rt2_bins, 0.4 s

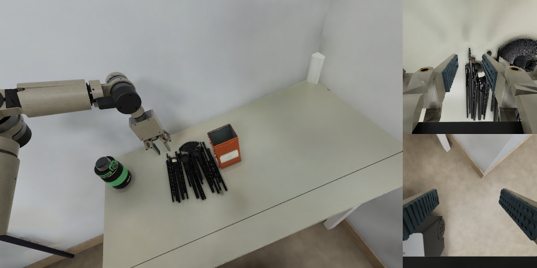R 411 -447 -234, 32 -3 -95, -2 -100 2, 76. L 632 433 50, 0 0 -100, 59 -81 0, 34. Base. Head 25 53. Camera 341 19 607, 53 39 -75, 35 -91 -23

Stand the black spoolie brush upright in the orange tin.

0 128 128 128 128 128 128 0 131 131 112 128 128 127 204 128 128 128 128 128
